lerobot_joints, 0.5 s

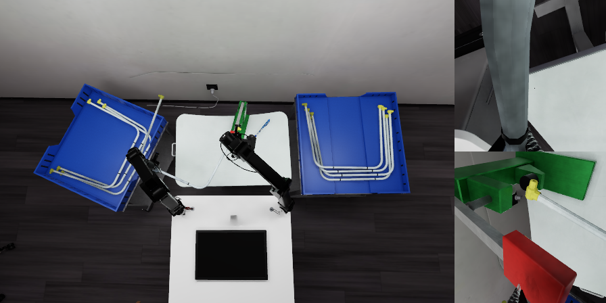R joints 48 110 120 -71 22 139, 361 -11 332, 55 8 -83, -83 15 -54, 0. L joints 37 99 70 -74 13 -25, 223 420 149, -14 -30 -95, 90 -43 1, 13. Camera 6 3 1712, 20 1 -98, -3 -100 -2
{"right_j1.pos": 48.4, "right_j2.pos": 110.4, "right_j3.pos": 120.4, "right_j4.pos": -70.7, "right_j5.pos": 21.8, "right_j6.pos": 138.7, "right_grip.pos": 0, "left_j1.pos": 37.2, "left_j2.pos": 99.2, "left_j3.pos": 69.7, "left_j4.pos": -74.0, "left_j5.pos": 13.4, "left_j6.pos": -25.0, "left_grip.pos": 14}

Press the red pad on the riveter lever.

{"right_j1.pos": 48.4, "right_j2.pos": 110.4, "right_j3.pos": 120.2, "right_j4.pos": -70.7, "right_j5.pos": 21.8, "right_j6.pos": 138.7, "right_grip.pos": 0, "left_j1.pos": 33.7, "left_j2.pos": 102.8, "left_j3.pos": 71.7, "left_j4.pos": -71.7, "left_j5.pos": 14.3, "left_j6.pos": -28.4, "left_grip.pos": 0}
